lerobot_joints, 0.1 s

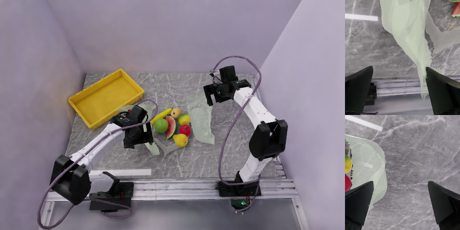R joints 12 103 91 -45 -2 -9, 422 -214 164, 51 15 -85, 35 -94 5, 86. L joints -29 74 55 -55 0 -40, 197 169 111, 23 -14 -96, 16 -97 18, 85. Camera -145 56 970, 51 -4 -86, -2 -100 4
{"right_j1.pos": 11.6, "right_j2.pos": 103.3, "right_j3.pos": 90.7, "right_j4.pos": -45.4, "right_j5.pos": -2.4, "right_j6.pos": -8.6, "right_grip.pos": 100, "left_j1.pos": -29.4, "left_j2.pos": 74.4, "left_j3.pos": 54.6, "left_j4.pos": -54.7, "left_j5.pos": 0.4, "left_j6.pos": -39.6, "left_grip.pos": 99}

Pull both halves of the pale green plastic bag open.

{"right_j1.pos": 12.1, "right_j2.pos": 103.8, "right_j3.pos": 97.0, "right_j4.pos": -51.3, "right_j5.pos": -1.9, "right_j6.pos": -8.1, "right_grip.pos": 100, "left_j1.pos": -30.4, "left_j2.pos": 75.8, "left_j3.pos": 63.7, "left_j4.pos": -62.6, "left_j5.pos": 0.2, "left_j6.pos": -38.1, "left_grip.pos": 99}
